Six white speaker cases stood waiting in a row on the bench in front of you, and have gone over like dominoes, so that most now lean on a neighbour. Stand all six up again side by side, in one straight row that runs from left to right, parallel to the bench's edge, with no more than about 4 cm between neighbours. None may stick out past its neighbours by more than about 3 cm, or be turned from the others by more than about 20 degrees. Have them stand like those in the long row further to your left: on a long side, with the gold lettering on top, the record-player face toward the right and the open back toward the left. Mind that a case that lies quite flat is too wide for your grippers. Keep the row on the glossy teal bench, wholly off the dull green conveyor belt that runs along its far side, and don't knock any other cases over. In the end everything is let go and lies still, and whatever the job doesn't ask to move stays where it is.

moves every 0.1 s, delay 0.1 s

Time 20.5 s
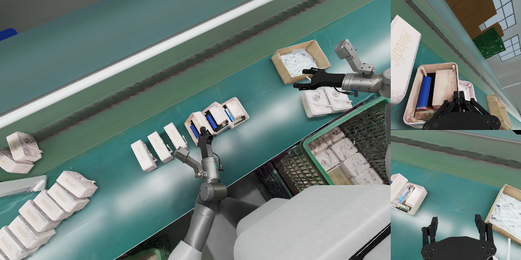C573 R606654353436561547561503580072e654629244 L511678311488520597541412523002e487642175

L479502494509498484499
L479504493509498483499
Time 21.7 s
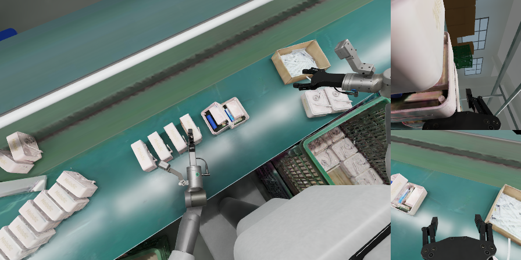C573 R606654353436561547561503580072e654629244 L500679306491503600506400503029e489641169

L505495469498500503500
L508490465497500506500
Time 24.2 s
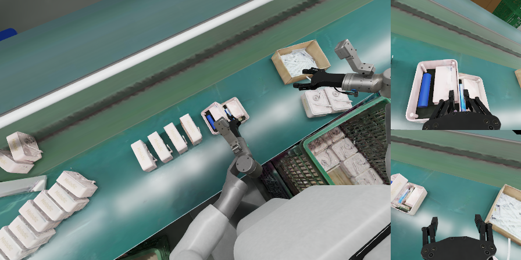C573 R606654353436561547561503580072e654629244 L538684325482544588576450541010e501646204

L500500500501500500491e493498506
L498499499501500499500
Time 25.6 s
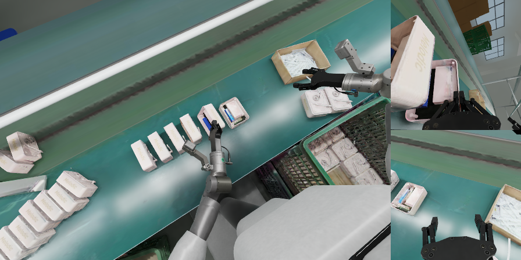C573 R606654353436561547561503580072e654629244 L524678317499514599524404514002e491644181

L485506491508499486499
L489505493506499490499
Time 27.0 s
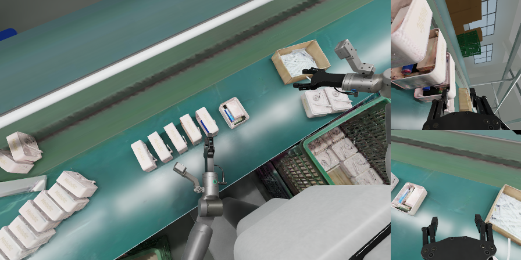C573 R606654353436561547561503580072e654629244 L518672299499513599521403513052e484637164

L452468471491499517511
L440483466491499518500
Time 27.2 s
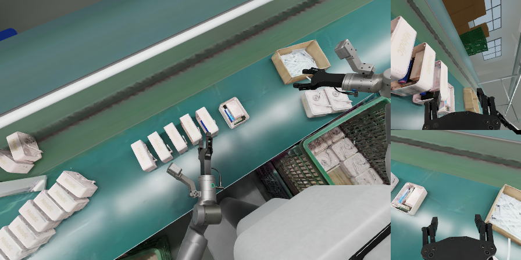C573 R606654353436561547561503580072e654629244 L507662292496521598536409521071e473627159

L442488465491500516500
L441494464491500515500
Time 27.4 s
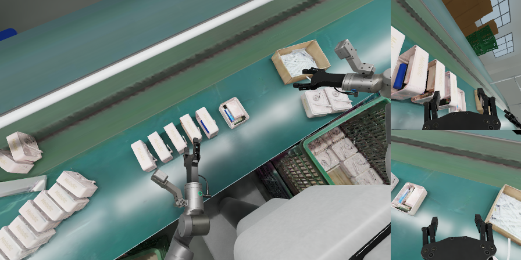C573 R606654353436561547561503580072e654629244 L495660285493527596546416527072e464615154

L443494464492501515500
L454497471493500512500
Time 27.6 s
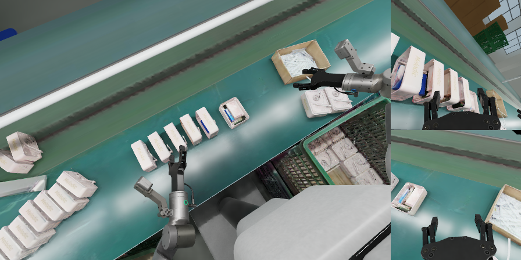C573 R606654353436561547561503580072e654629244 L483659278490531594555422531072e456601152

L464498478495500508500
L483499488498500503500
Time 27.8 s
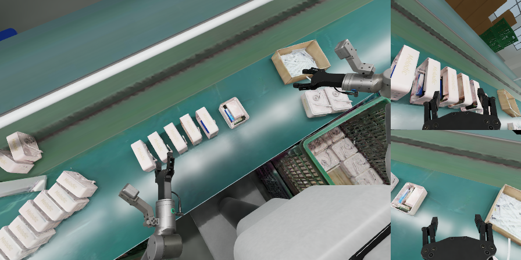C573 R606654353436561547561503580072e654629244 L475658273488534593559427534072e452591152

L495500496
hold
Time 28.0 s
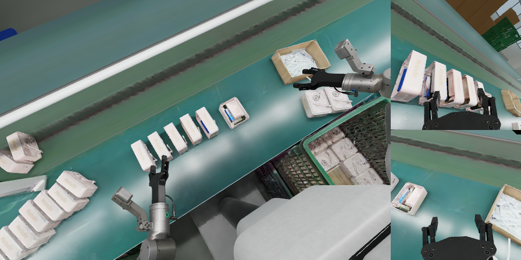C573 R606654353436561547561503580072e654629244 L474658272487535593560428535072e451588153

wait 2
R499501500e500500500
R495506502501500499500e500500499
R490512504502500499500e499501498
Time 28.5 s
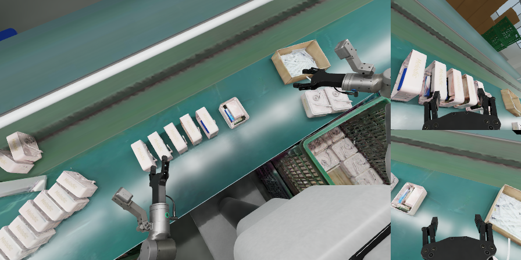C573 R605655354437561547561502579072e654629244 L474658272488535593560428535072e451588153

R484517503503500499500e498501497
R479521503504501499500e498501495
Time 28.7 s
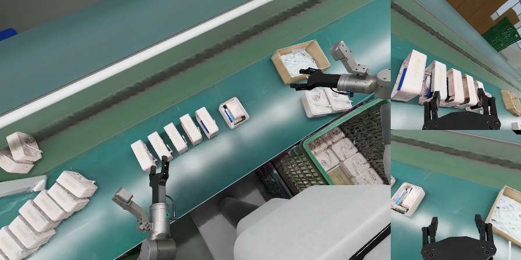C573 R603658355438560549561499579072e654629243 L474658272488535593560428535072e451588153

R474524502505501500500e498501495
R470526500505501500500e497502495
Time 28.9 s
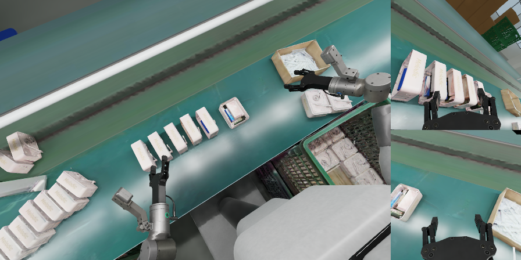C573 R599661356438559552562496578072e653629243 L474658272488535593560428535072e451588153

R467527498505502501500e497502495
R463526496505503502500e497502494
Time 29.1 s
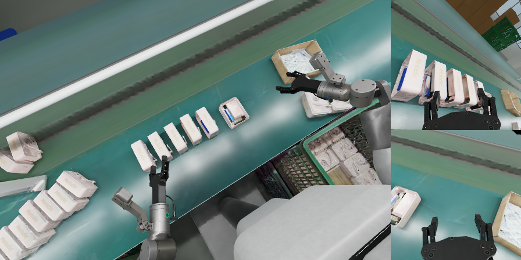C573 R593666357439556556564492577072e653630242 L474658272488535593560428535072e451588153

R462526492505504503500e496502493
R462524488505505504500e496502493
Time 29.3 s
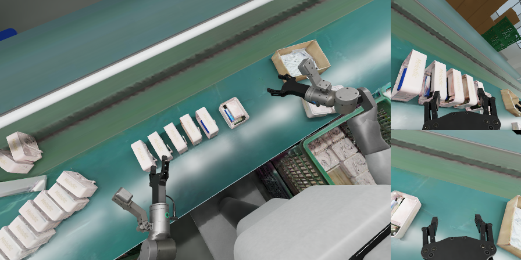C573 R584672357441551562567489573072e652630240 L474658272488535593560428535072e451588153

R464523484503506505500e497501492
R465521480502507506500e497501493
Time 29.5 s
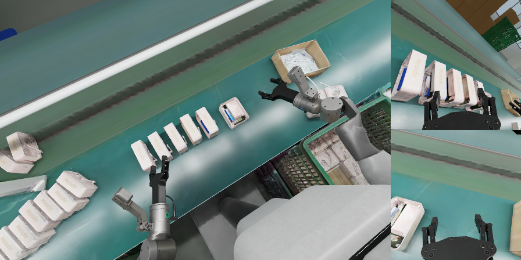C573 R577676354442547567571488569072e651631239 L474658272488535593560428535072e451588153

R468518478502508506500e496501493
R472517475501508506500e496501492
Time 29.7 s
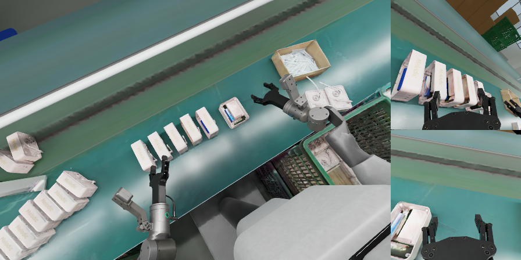C573 R571679351445543572576490564072e650631237 L474658272488535593560428535072e451588153

R477516474500509505500e497501493
R482515474499509505500e497501494
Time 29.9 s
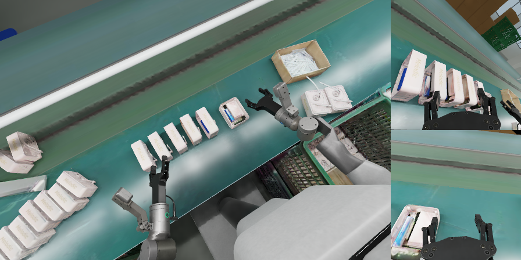C573 R567681347449540576581492558072e650631236 L474658272488535593560428535072e451588153

R484513474498508505500e497501494
R489512477497507504500e498500495
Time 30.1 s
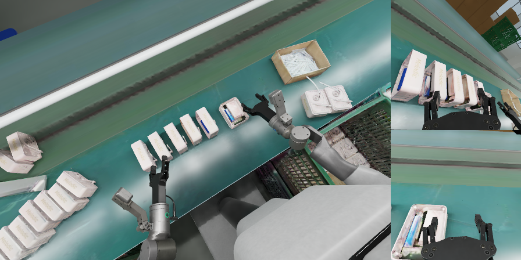C573 R564684342453539579585495553072e649631235 L474658272488535593560428535072e451588153

R492510480497506503500e498500496
R495508484498505502500e499500497
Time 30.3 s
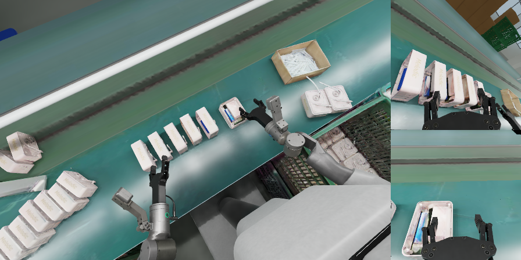C573 R562685338456539581587498549072e649631234 L474658272488535593560428535072e451588153

R496505489499502502500e499500498
R498503495e500500499
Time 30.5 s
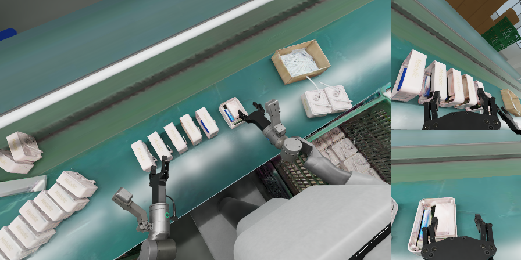C573 R562686337457539581588499547072e649631234 L474658272488535593560428535072e451588153

R500502498
R500502498
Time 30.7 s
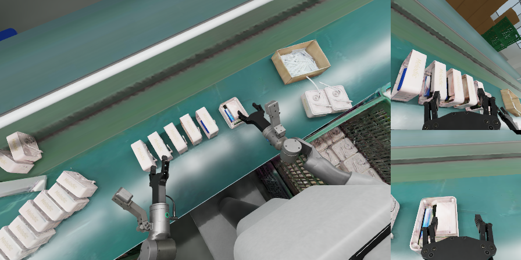C573 R561686336457539581588500547072e649631234 L474658272488535593560428535072e451588153

hold
R500501499
hold
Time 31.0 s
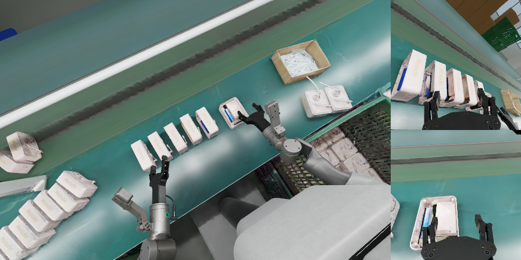C573 R562686336457539581588500547072e649631234 L474658272488535593560428535072e451588153

hold
R501504501500500500483
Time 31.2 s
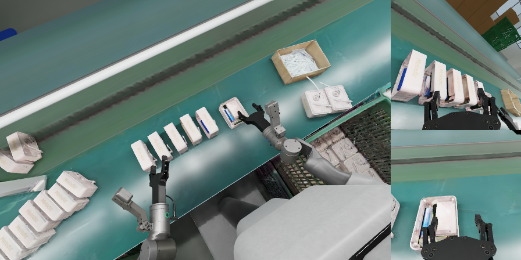C573 R562687336457539581588500547072e649631234 L474658272488535593560428535072e451588153

R502508502500500499483
R501510503500500499474
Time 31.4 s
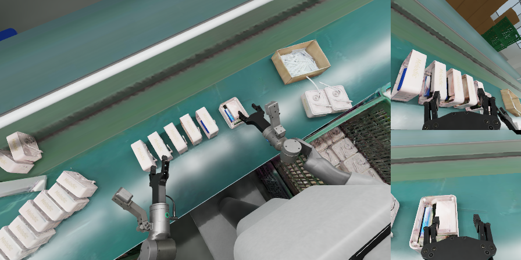C573 R562688336457539581588500547062e649631234 L474658272488535593560428535072e451588153

R499510503500500500483
R498509503500500500475
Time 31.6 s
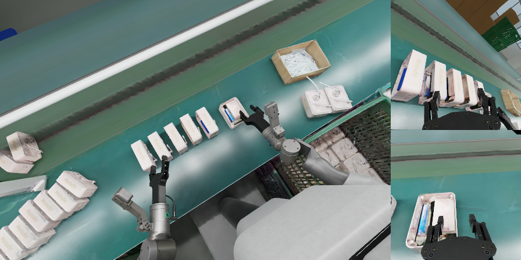C573 R562691336457540581588500547043e648632234 L474658272488535593560428535072e451588153

R498508503500500500483
R498505503501500500475
